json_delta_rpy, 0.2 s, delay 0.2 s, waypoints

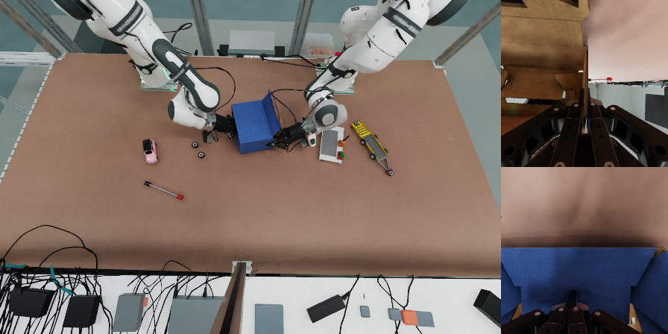R 356 -25 70, -16 69 -71, -97 -23 0, 0. L 430 117 72, 22 -86 -45, 96 27 -4, 4. Camera 839 28 932, -32 0 -95, -2 100 1

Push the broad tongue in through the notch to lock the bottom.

{"right": {"position": {"x": 3.1, "y": -25.4, "z": 10.4}, "rotation": {"roll": -0.1, "pitch": -0.1, "yaw": 0.4}}, "left": {"position": {"x": -0.4, "y": -0.7, "z": 0.1}, "rotation": {"roll": 0.2, "pitch": 0.1, "yaw": 0.1}, "grip": 0.00}}
